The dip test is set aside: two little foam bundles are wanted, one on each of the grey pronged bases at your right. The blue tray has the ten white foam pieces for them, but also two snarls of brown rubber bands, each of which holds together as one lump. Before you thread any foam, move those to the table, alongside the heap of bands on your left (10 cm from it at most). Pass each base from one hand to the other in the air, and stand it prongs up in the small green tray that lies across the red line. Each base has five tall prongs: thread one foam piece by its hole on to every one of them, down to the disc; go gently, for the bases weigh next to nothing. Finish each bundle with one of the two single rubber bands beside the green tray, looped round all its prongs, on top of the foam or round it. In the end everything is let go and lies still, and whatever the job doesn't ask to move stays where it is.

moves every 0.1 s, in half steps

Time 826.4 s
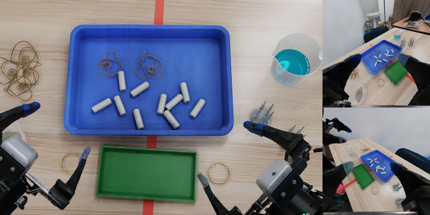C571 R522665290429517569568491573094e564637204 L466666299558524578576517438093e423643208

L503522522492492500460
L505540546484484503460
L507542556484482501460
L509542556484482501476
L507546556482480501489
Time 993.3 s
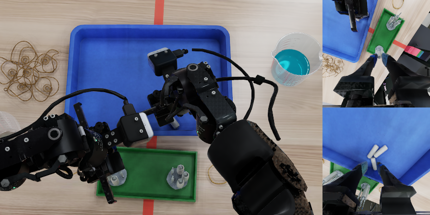C571 R503721321482598511590512542022e534648270 L482697293527596511537500407012e419644264

R500510502 L500504500
R500512502 L500504500
R500516500 L500506500
R500516500 L500506500
R500510500
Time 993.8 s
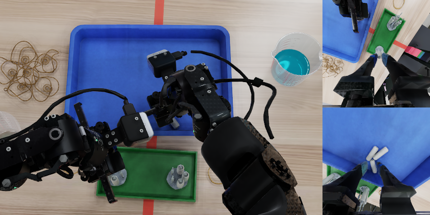C571 R503724321482598510590512542022e532648272 L482698293528595511538500407012e419644264

R500500500 L500500500
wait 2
R502504498
R504504498
R504504498
R502502496
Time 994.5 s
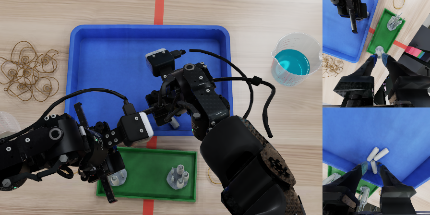C571 R502723322481598511590512543022e531647272 L482698293528595511538500407012e419644264

hold
hold
L500502500
L500506500
L500508500
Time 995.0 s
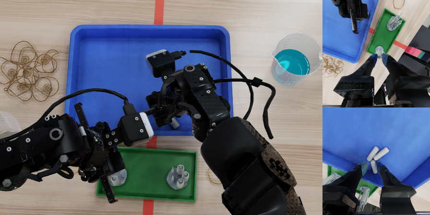C571 R503723322481598511590512542022e531648271 L482698293528595512538500407012e419644264

L500510500
L500510498
L500510498
L500510498
L500510498
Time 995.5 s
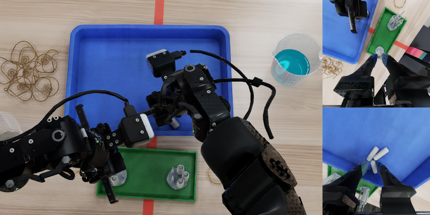C571 R503723322481598511590512542022e532648271 L483700293528595512538500407012e419645264

L500512498
L500514498e503512488
L500514498e505512488
L500514500
L498514502
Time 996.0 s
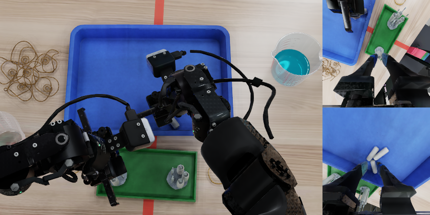C571 R503723322481598511590512542022e532648271 L483703293528595511537500407012e420646263

L498514500
L500514500
L500516500
L498510500
L498506498
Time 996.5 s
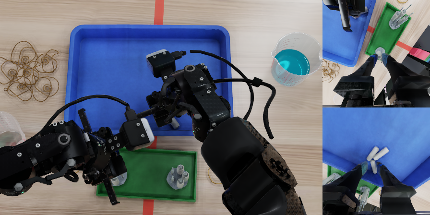C571 R503723322481598511590512542022e531648271 L483706293528595512538500407012e421647262

hold
hold
R502504500
R504508500498502500500
R504508498
R500500500500500500500
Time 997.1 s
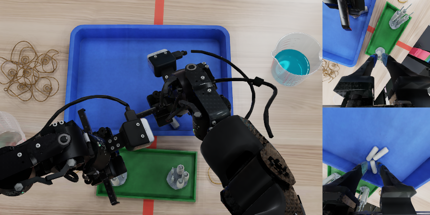C571 R503724322481598510590513542022e531647272 L482706293528595511538500407012e421647262

hold
hold
hold
hold
R500500500500500500486 L500500500500500498509
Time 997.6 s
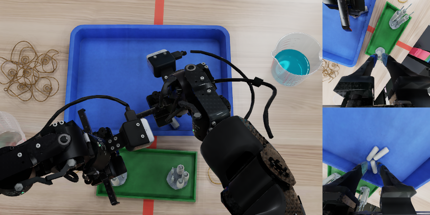C571 R503724321481598510590513542022e531647272 L482706293528595511538500407012e421647262

R500500500500500500486 L500500500500500498509
R502502500500500500493 L498500500500500500506
hold
hold
hold
R504482500 L500484500
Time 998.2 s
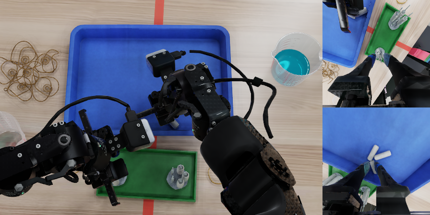C571 R502723321480597510589514543012e531647272 L483706293528595511537500407020e421647262

R506462498 L500468500
R502458500495512512500 L504464502516502495500
R492464500491522525500 L505466510532502492500
R498472496490526527500 L508472500534504492500
R498472494488526527500 L512476495534504492500
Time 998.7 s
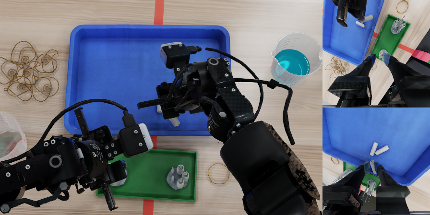C571 R503715321469595508592528527011e539649268 L484698295532590530536518408020e417646259

R498472494488528527500 L518478495533506490500
R496470496490528527500 L518480493531506490500
R496472494490526527500 L518482495531504490500e498512464
R496472494490526529500 L520484497531504490500e502516460
R496470492488526529500 L522486499531504490500
